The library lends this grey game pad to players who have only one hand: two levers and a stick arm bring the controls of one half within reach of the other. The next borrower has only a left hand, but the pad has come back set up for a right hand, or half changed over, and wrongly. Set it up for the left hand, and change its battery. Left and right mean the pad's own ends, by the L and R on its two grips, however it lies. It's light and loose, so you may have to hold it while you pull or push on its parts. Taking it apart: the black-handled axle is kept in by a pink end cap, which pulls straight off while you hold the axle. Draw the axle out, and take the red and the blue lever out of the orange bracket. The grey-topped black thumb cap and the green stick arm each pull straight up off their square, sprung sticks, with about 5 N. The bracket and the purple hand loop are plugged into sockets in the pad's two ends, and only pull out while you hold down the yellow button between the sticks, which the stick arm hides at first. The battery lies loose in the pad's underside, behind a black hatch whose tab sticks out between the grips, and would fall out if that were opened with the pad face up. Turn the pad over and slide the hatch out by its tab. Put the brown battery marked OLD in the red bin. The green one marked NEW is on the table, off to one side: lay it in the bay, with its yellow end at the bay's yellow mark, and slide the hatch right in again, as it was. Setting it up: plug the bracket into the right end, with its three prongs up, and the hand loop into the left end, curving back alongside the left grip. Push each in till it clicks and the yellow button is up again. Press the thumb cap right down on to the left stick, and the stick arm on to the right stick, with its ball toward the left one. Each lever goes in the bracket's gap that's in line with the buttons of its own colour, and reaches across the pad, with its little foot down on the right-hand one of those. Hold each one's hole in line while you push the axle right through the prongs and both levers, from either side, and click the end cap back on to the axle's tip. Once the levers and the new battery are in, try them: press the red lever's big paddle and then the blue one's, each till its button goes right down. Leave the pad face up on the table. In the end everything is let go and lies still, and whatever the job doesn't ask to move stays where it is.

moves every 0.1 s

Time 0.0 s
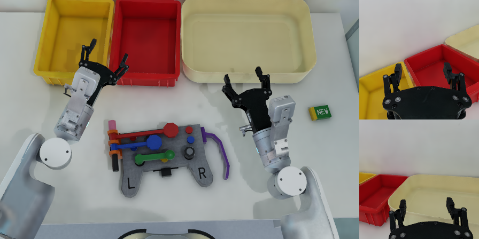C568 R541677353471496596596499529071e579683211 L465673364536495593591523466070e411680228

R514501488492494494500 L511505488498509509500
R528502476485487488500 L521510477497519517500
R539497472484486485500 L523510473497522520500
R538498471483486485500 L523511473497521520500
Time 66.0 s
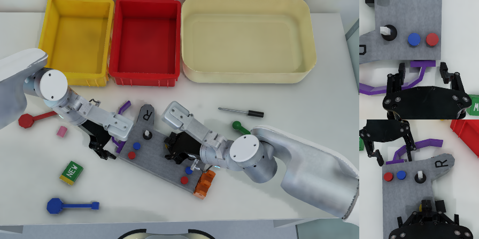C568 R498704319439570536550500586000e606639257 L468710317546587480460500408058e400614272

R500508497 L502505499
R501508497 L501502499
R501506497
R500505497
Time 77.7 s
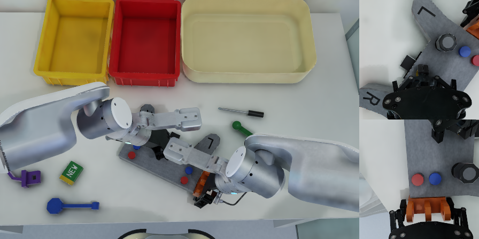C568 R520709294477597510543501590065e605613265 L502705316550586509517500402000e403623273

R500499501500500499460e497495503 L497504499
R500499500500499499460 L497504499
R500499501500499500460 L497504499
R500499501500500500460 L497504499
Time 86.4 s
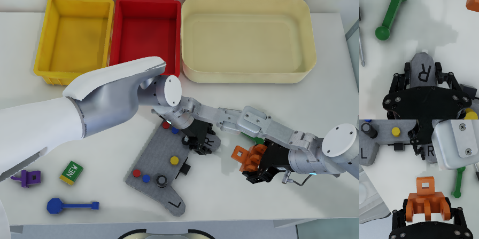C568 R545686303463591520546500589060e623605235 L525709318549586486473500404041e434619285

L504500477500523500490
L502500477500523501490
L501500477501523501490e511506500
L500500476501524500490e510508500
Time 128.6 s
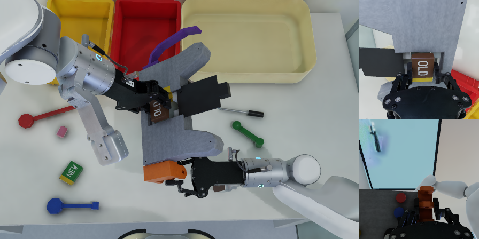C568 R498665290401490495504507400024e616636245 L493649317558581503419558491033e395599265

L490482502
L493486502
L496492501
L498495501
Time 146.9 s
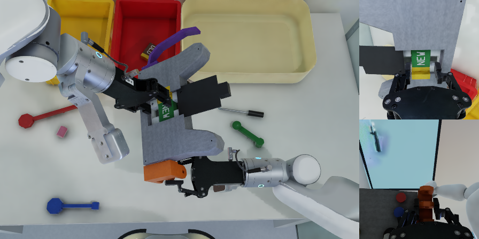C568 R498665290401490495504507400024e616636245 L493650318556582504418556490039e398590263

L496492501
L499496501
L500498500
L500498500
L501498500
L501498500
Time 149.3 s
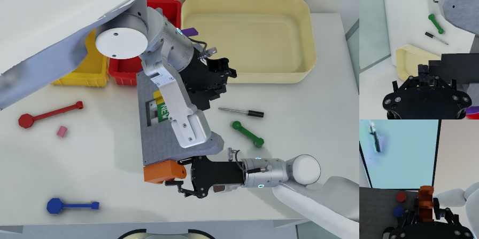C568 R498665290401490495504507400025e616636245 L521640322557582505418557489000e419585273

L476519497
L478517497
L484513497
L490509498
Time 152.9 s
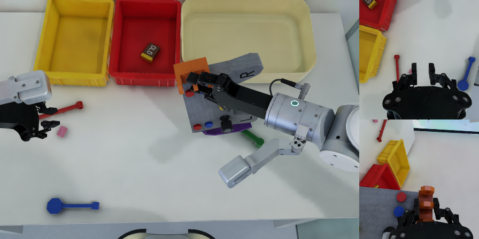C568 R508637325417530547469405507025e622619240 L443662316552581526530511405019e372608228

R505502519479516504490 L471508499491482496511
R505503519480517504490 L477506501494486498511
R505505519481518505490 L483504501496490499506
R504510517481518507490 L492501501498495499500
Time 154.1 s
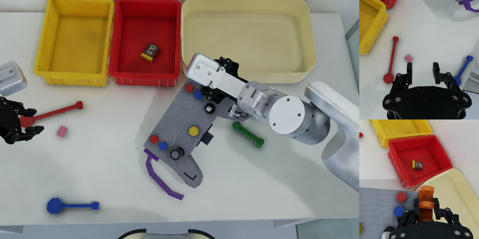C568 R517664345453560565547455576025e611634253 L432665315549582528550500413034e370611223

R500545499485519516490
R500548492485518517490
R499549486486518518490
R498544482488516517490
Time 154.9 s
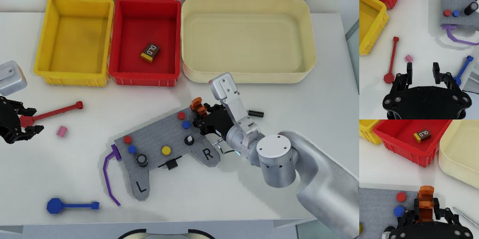C568 R518694336456562564583502556025e607656241 L432665316549582528550500413034e370611223

R497501498
R497498501
R497498500
R497498500
R497498500
R498499500
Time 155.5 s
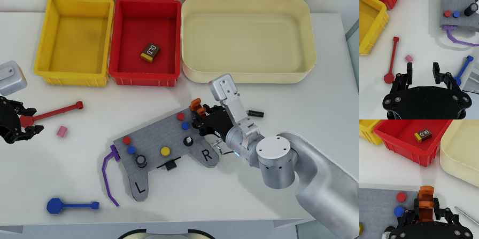C568 R517694336455562564583503555025e607656241 L432665316549582528550500413034e370611223

hold
hold
hold
R500508497498494499490
R500517494497488498490
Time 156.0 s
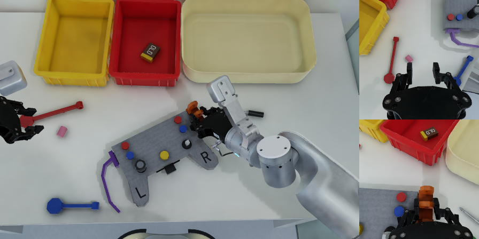C568 R516695335452562562581504559025e607656241 L432665316549582528550500413034e370611223

R505519497497491497490
R505516499498495498490
R502510500499497499490
R503507501
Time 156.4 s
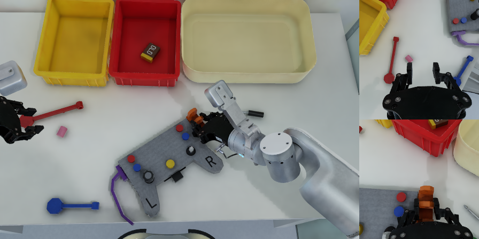C568 R517702333448566554574504567025e608654242 L432665316549582528550500413034e370611223

R502504502
R501504501
R501502500
hold
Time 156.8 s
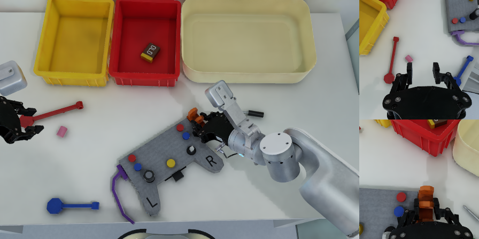C568 R517703334448565555574504567025e608654242 L432665316549582528550500413034e370611222

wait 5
R501501500500500500515 L502518483500507501500
R501501500500500500515 L504536465500515502500
R509484495499500498512 L505547455497517501493
R517468488498500497500 L506546455497517501493
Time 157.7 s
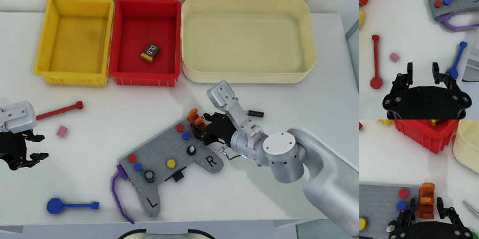C568 R519699331448567553574505567038e610651241 L434678303552583519531502405030e370615217

R536473488493497489500 L505546455498517502491
R553490486485495481500 L506546455498517502495
R560495490484495479500 L505541459497515501494
R559498490483495479500 L504535464497513501500
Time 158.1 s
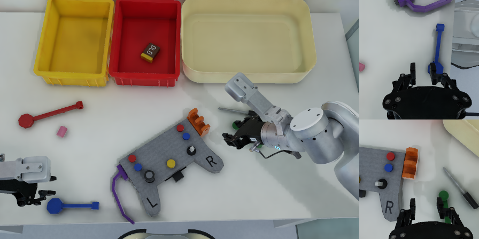C568 R536696324462586535570502572038e615641243 L436694288553585507511501401023e369617214

R555502491485496481500 L503526473498509501500
R551503494487496482500 L503520479499507500500
R537510497491497487500 L501511489499504500500
R524512502496499491500 L500505495
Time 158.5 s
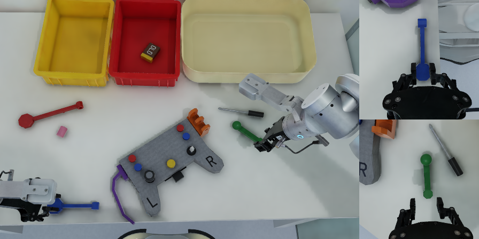C568 R556700320483598514565501576038e616622250 L436702280552585500500500400021e369618213

R509510499498499496500 L500502498
R502503500e499494502 L500502498
Re500494501 L500501498
R501499502 L500501498
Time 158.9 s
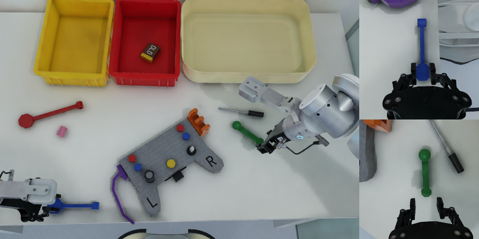C568 R557701320485598512565500576038e615620252 L436702280552585500500500400021e369618213

hold
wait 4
R499511502 L506510500
R498521503 L511519500
R497525500 L511521499
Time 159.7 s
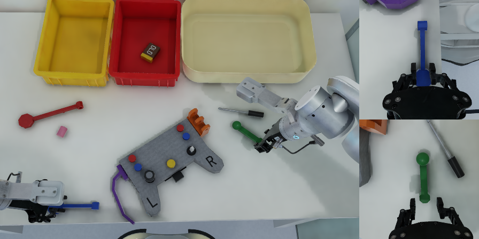C568 R557706321485598513565499576038e614621253 L439707280552585500500500400021e370617217

R497523500 L510519499
R498517500e496496506 L507513499
R499512499e497492505 L505509499
R502504502 L503505501
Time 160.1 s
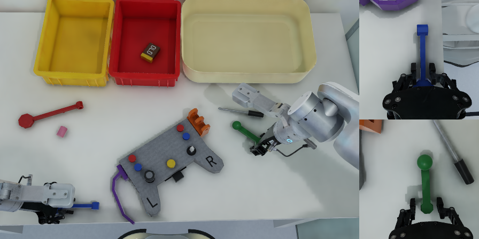C568 R556712321485598512565500576038e613621255 L442711280552585500500500400021e370616222

R500501501 L501502500e500505498
R499501500500500501463 L500500501500499500478e500506496
R499500500500500501463 L500500501500499500478
R500501499500500500476 L500500501500500500489
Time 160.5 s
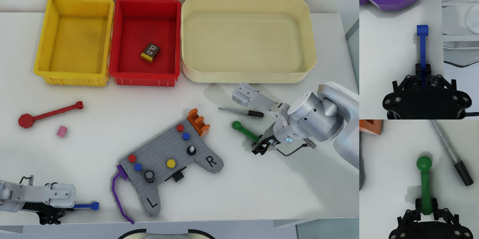C568 R556712322485598513565500576020e613621255 L442712280552585499500499400007e370617222

R500501499500500500482 L500499501501500500493
R500500499500500500482 L500499501501500500493
R500500499500500500482 L500500501500500499493
R500490499 L500490501
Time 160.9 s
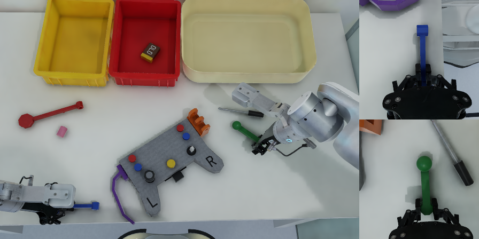C568 R556712322485598513565500576020e613621255 L443712280553585500500499400007e370617222

R501480499 L499480501
R499477502e501482500 L501478503
R499481503e500481501 L501482502
R502485503 L500486501
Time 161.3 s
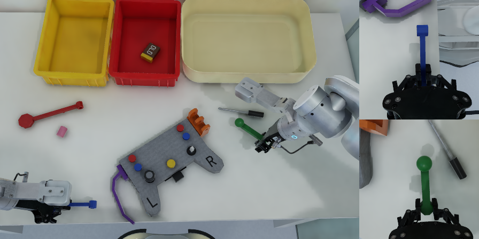C568 R556705321485598513565500576020e614616255 L442704280552585499500499400007e370617218

R500488502 L500489501
R500494501 L500494501
R499497501 L501497501
hold
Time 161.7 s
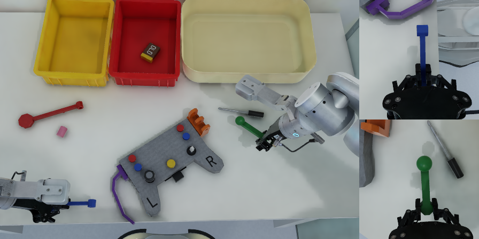C568 R556703322485598513565500576020e614615255 L442702280553585499500499400007e370617217

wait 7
R489480498500490501490
R478460496500481501490
R468467498501475501490
R465485497501471501490
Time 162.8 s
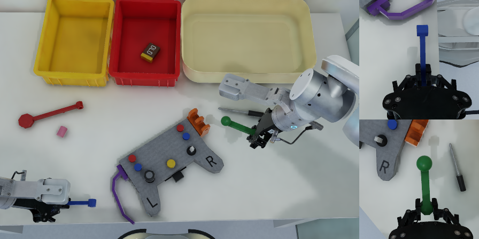C568 R547692320480598509544501590020e611607257 L442702280553585500500499400007e370617217

R466497494500471500490
R467499495500471500490
R466501494500471501490
R467501494500471501490
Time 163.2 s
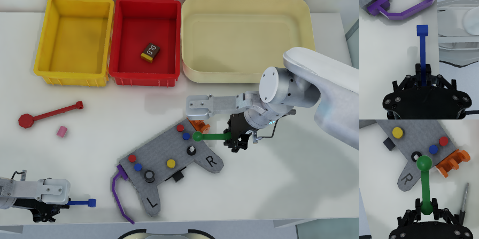C568 R530691317477597498496501600020e601601266 L442702280553585500500499400007e370617217

R467502494500471501490
R466502495500471500490
R470505495500474500490
R473508494499477500490
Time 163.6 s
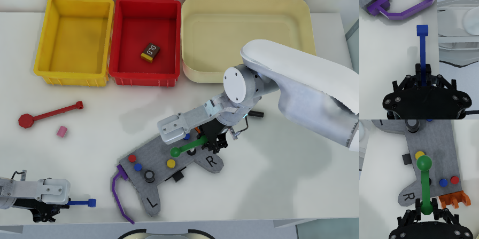C568 R517691315478597489456500590020e590600274 L442702280553585500500499400007e370617217

R481513495499484500490
R485517497500488500490
R494512498499494500490
R499506498
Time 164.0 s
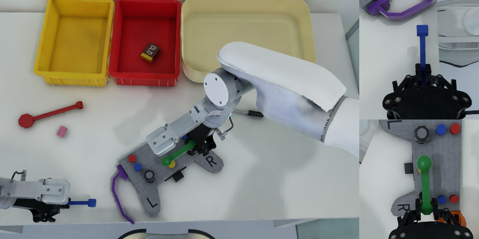C568 R511695314479597486444500583020e584602277 L442702280553585500500499400007e370617217

R501502499
R501502499
R501502499
R501502499
R501502499
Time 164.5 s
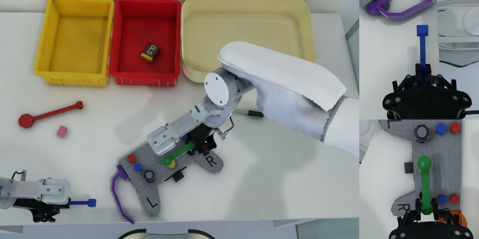C568 R512696314479597486444500583020e584602277 L442702280553585500500499400007e370617217

hold
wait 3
R499505500
R499509499
R499510500
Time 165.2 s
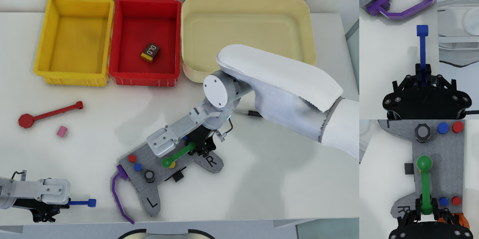C568 R512698314480597485444501583020e584603278 L442702280553585500500499400007e370617217

R500508500
R500507500
R501507500
R501507500
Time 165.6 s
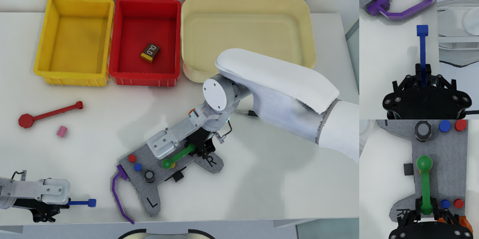C568 R512701314479597485444501583020e583604278 L442702280553585500500499400007e370617217

R501507500e497497501
R501506499e496496501
R501504500
R501502500
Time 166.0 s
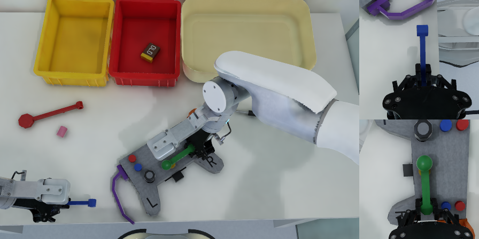C568 R512702313479597485444501583020e582604278 L442702280553585500500499400007e370617217

R501502500
R502502500
R502502499
R502502499
R502502500
R502502500
R502502500
R502502500
R502502500
R502502499
R502502500
R502502500
R502502500500500500516
R502502500500500500516
R502502500500500500513
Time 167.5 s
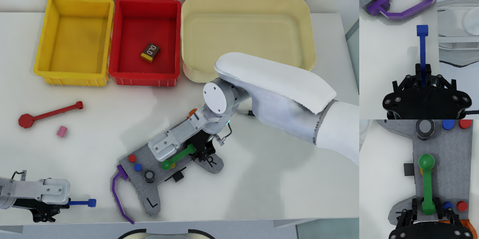C568 R512703313480597485444501583033e583604278 L442702280553585500500499400007e370617217

R499499501
hold
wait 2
R503481503500503500500
R508464507500505501500
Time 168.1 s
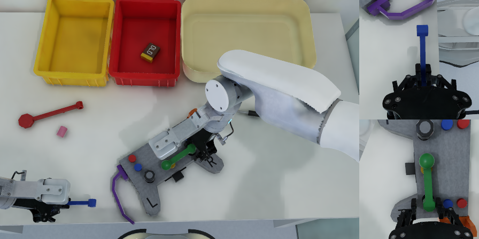C568 R513701313479597485445502584034e583603278 L442702280553585500500499400007e370617217

R528473521500514503500
R547491529500522503500
R558502532499526503500
R556503531499526504500
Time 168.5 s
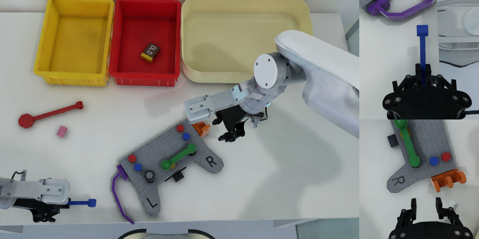C568 R531694325470595492474499596034e596602271 L442702280553585500500499400007e370617217

R557504531499526503500
R556504530499525503500
R550508527499523503500
R545512523499520503500
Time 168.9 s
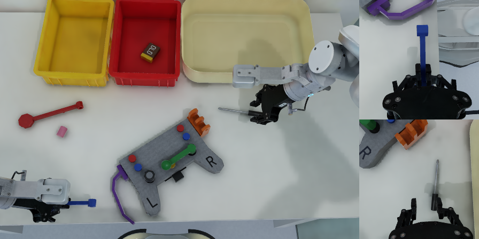C568 R553697337465593503508500600034e603606266 L442702280553585500500499400007e370617217

R529516515500513502500
R518517509500508501500
R506510503499503501500
R502503501
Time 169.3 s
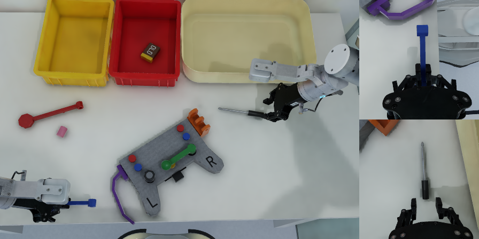C568 R560702341464593506518500598034e604610265 L442702280553585500500499400007e370617217

Re501504499
hold
hold
hold
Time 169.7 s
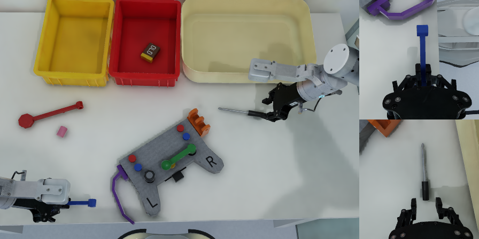C568 R559702341463593506518501598034e604611265 L442702280553585500500499400007e370617217

hold
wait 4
R496511501
R493521502500501500500
R491523501
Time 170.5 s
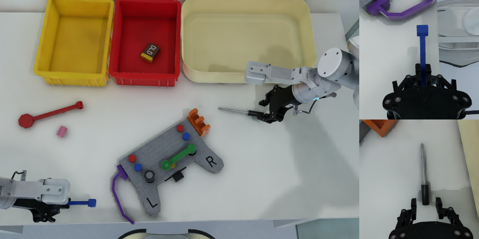C568 R558707341464593506519500598034e603613266 L442702280553585500500499400007e370617217

R492520502
R494514502
R495510501
R497505501
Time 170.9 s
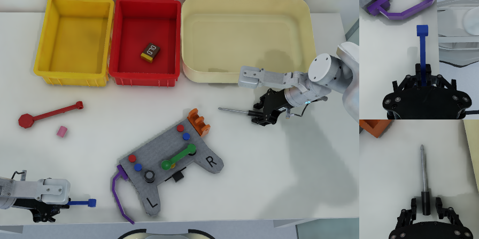C568 R556712342464593506519501598034e601616268 L442702280553585500500499400007e370617217

R498502500
R499501501500501500466
R499501501500501500466
R498500500500500500479
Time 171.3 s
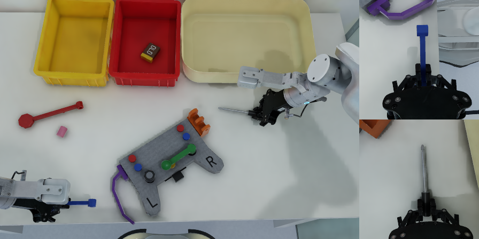C568 R556712342464593506519501598013e601616268 L442702280553585500500499400007e370617217

R499500500501500500488
R499500501501500500488
R500500500500500500488
R500490500
